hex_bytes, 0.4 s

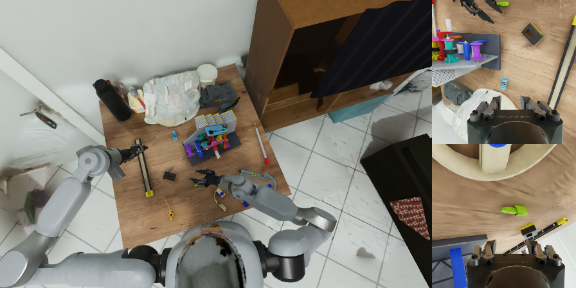R -127 1215 290, -81 50 31, -51 -33 -79, 55. L -338 1012 359, 30 84 45, -79 48 -38, 36. Camera 1264, -1 93 36, 100 1 0

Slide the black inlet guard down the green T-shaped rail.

7EF9069687D1814580721800801800801801801A42
